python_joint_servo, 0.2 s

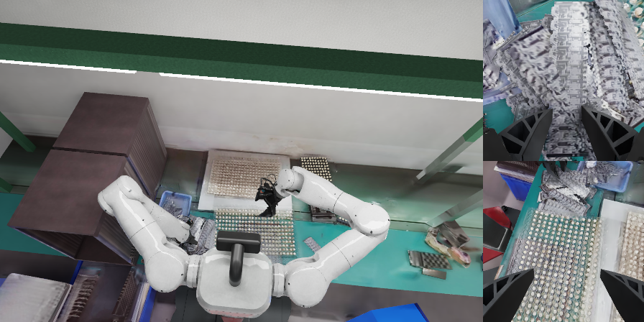R joints 24 -39 -34 -110 50 21 54, 346 -81 301, -12 46 -88, 97 26 1, 73. L joints -24 -46 86 -130 -117 -5 33, 237 262 87, 22 0 -98, -37 -92 -8, 40. Camera -166 -7 1457, 54 2 -84, 9 -100 3
right.servo_j([0.419, -0.672, -0.598, -1.918, 0.879, 0.371, 0.940])
right.gripper.move(0.073)
left.servo_j([-0.412, -0.810, 1.500, -2.270, -2.039, -0.080, 0.583])
left.gripper.move(0.040)

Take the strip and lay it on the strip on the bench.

right.gripper.move(0.074)
left.servo_j([-0.489, -0.806, 1.523, -2.313, -2.054, -0.054, 0.583])
left.gripper.move(0.027)
